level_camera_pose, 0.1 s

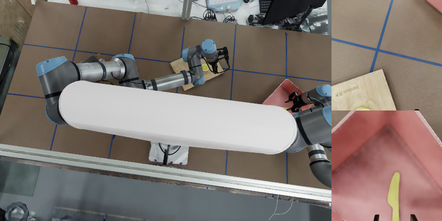R 856 1502 425, -17 99 -1, 7 0 -100, 50. L 350 1417 672, 34 94 4, 13 0 -99, 72. Camera 1581, 1 97 25, 100 -1 0
R714876356483599499507500400050 L588854418534594504513500401072

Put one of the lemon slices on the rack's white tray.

R714870356483599499507500400050 L588854418534594504513499401073
